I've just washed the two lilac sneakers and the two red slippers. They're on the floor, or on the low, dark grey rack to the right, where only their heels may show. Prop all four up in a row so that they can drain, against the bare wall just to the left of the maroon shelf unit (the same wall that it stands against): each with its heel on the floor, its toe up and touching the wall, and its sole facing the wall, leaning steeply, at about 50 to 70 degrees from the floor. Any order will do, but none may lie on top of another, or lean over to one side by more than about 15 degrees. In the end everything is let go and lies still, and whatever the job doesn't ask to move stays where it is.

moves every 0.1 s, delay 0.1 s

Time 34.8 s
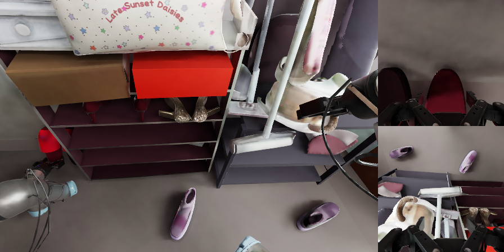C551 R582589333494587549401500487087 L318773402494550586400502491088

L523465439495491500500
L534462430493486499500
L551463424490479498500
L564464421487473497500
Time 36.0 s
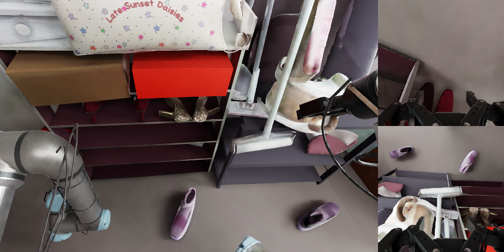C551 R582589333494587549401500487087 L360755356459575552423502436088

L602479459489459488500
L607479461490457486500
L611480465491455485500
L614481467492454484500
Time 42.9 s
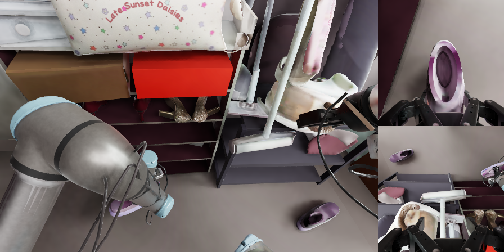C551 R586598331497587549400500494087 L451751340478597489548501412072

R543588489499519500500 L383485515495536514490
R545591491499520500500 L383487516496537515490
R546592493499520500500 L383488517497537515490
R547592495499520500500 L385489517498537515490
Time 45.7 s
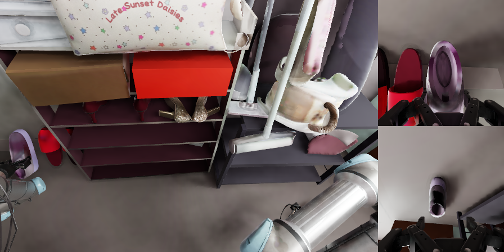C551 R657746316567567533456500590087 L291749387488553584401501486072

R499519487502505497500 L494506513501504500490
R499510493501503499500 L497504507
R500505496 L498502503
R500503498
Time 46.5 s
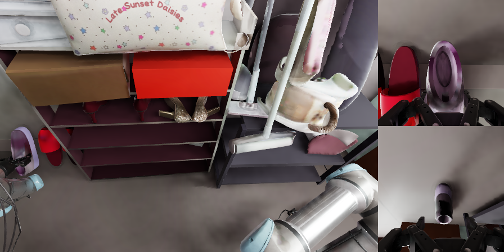C551 R657754311572563530462500593087 L289751393493551586400501492072

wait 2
R504504502501500497500 L500502502
R508509503502500494500 L500504504
R518519508504499489500 L500508508501500501490
R527528511506499485500 L500511512
R536533515505499487500 L500512513
R542535517504499489500 L500511513
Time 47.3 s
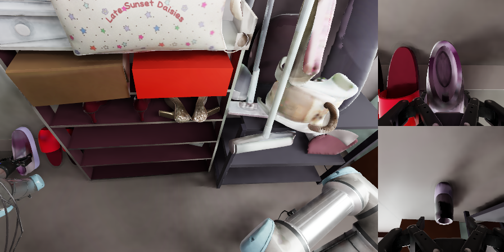C551 R660757312575558531462500593087 L288752394493551586400500492072

R540531517503499493500 L500509511
R537527516501500496500 L500507508
R529520513 L500505506
R521514509 L500503504
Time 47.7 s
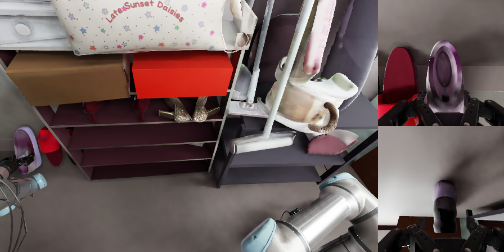C551 R671765316580550533462500592087 L288755397493551586400500492072

R514509506500500500460 L500502502500500500516
R508506503500500500460 L500501501500500500516
R504503502500500500460 L500501501500500500516
R502502501 L500500501500500500516
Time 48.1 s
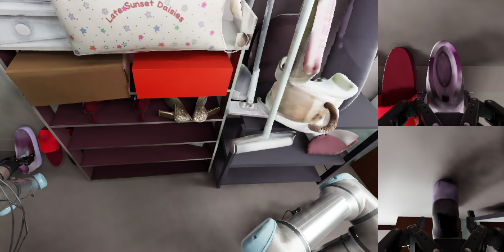C551 R675768318580549533462500593082 L288756397493550586400500492072

R501501501500499500460 L501499498500500500516
R500501501500499500460 L501498495
R500501501500499500460 L502493487
R500501501500500500460 L502488481
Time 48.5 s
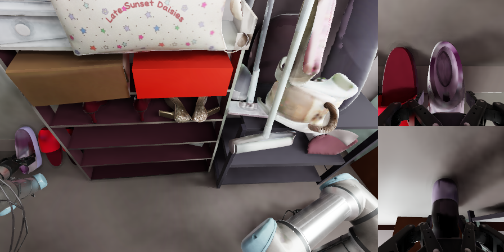C551 R675768318580549533462500592058 L288756397493550586400500492088

R500501500500500500460 L501478471
L502472462
L503465453
L504459446
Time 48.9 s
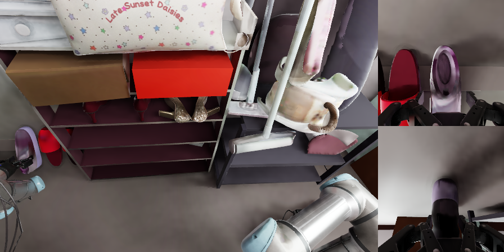C551 R675768318580549534462500592058 L289753392493551586400500492088

L505458445
L505458446
L504465455
L503471464
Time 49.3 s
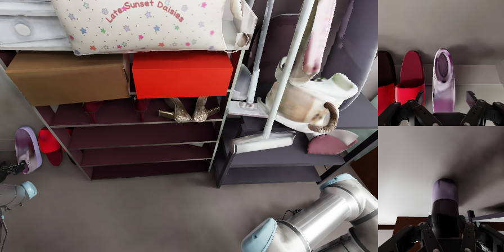C551 R675768318580549534462500592058 L290744380493551586400500492088

L502480476
L501487485
L500491492
L500494495
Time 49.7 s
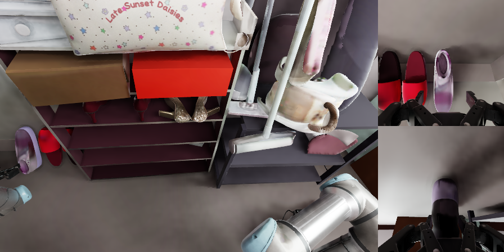C551 R675768318580549534462500592058 L291738371493551586400500492088

L500496498
L500498500
hold
hold
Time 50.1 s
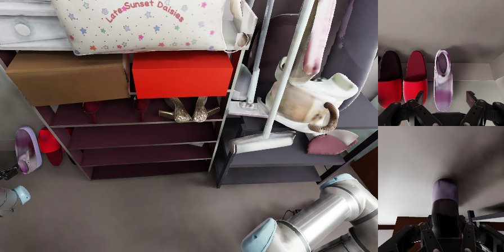C551 R675768318580549534462500592058 L291737370493550586400500492088

hold
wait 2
L500502500
L500503499
L500503499
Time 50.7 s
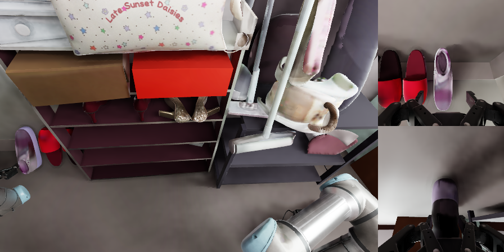C551 R675768318580549534462500592058 L291736371493550586400499492088

L500502499
hold
hold
hold
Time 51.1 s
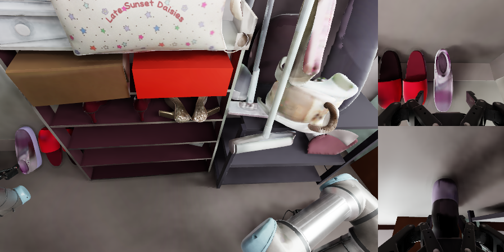C551 R675768318580549534462500592058 L291737371493550586400500492088

hold
R499497500499500502490
R499494500498500504490
R498482500496499510490
R496471499494498514490
R494454499491496521490
R490441498488494526490
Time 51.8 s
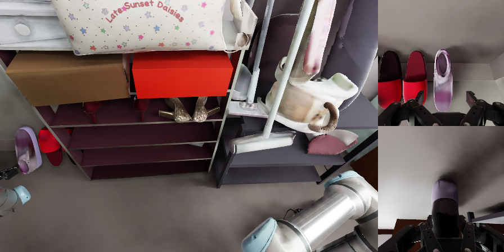C551 R675765318577556532461500592058 L291737371493551586400500492088

R481433498486490528490
R472428498485486528490
R455432500485479525490 L508497498498498500500
R441436501486474522490 L515496496496496499500
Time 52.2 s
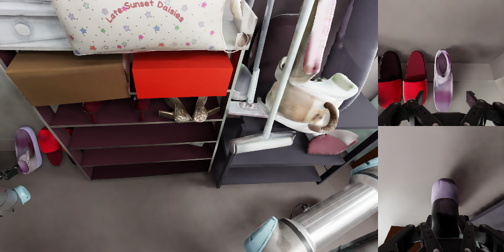C551 R673753318562572530456500590058 L291737370493551586400500492088

R425446505487467518490 L534492491491491498500
R412454508488461515490 L550489486486487497500
R403462511489457512490 L571485479480482495500
R397468513489454511490 L587482473475478494500
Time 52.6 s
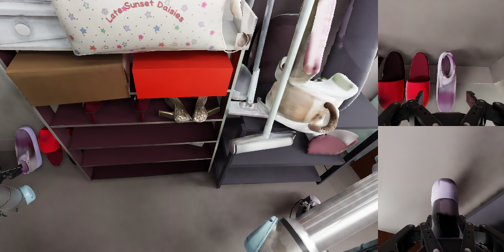C551 R656738319538586533433501575058 L297736369489556582401501486088

R394473514488452509490 L598479468472475492500
R392476514488451507490 L605477465470473491500
R391478513487450505490 L609477462470473489500
R391479512487450504490 L611476461470472487500
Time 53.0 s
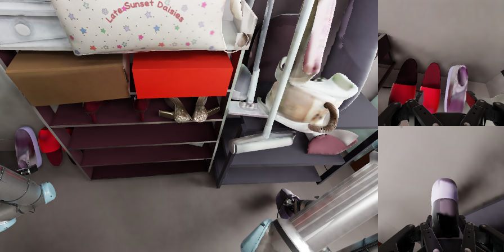C551 R634731322519592535412500548058 L316732363480572567405502469088

R391480511488450502490 L612476461471472486500
R391481509489450501490 L612476461472472484500
R391481507491451500490 L612476461473472483500
R391481505493451500490 L612476462474472481500
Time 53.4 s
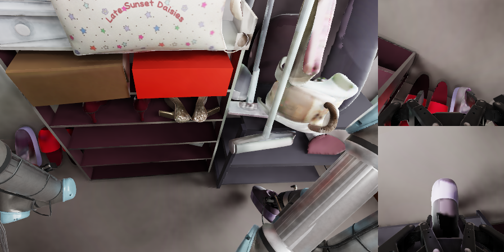C551 R605726326501596529400500503058 L347726354477590538417502445088

R392482503495452499490 L613476462475472480500
R392482501497453499490 L613475462476472478500
R392482498499453499490 L614475462478472476500
R392482497500454500490 L614475463479472475500
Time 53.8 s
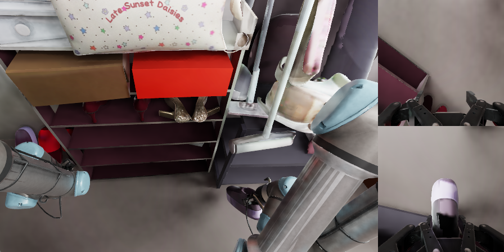C551 R579722328491597522407499464058 L374720345487598514432502427088

R392482495501454501490 L615475463481472474500
R392482493502454502490 L615475464482472473500
R391481491503455503490 L615474465484472471500
R391481489503455504490 L615474465485472470500
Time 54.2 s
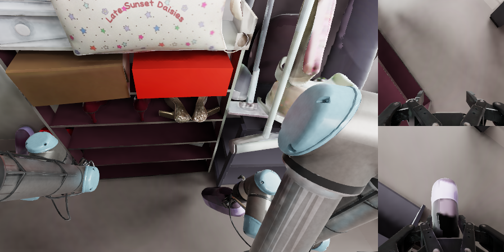C551 R553718327482597518427499432058 L401715336508600498451502413088

R391480488503456505490 L615474466487472469500
R391479487503456506490 L615473466489472469500
R392479486503456506490 L615473467491472468500
R392478486503456507490 L615473468493472468500
